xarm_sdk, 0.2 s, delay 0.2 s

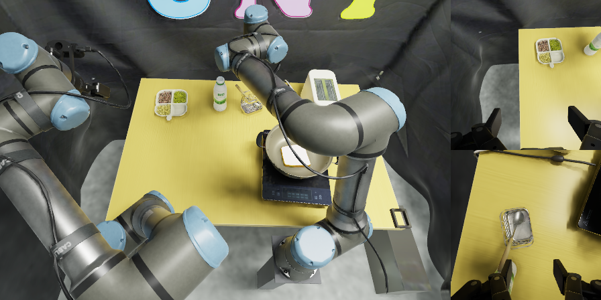R 656 -140 223, 4 -7 -100, -96 -27 -2, 58. L 376 367 418, 48 -1 -88, -1 -100 0, 88. Camera -177 -27 1035, 52 -1 -85, 2 -100 3
right.set_servo_cartesian([655.9, -140.3, 223.1, -178.8, -4.7, -74.7])
right.set_gripper_position(563)
left.set_servo_cartesian([375.8, 366.9, 418.3, 179.8, -28.4, -0.5])
left.set_gripper_position(850)

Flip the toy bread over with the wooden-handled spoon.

right.set_servo_cartesian([708.6, -98.9, 176.9, -179.9, -0.1, -88.5])
right.set_gripper_position(405)
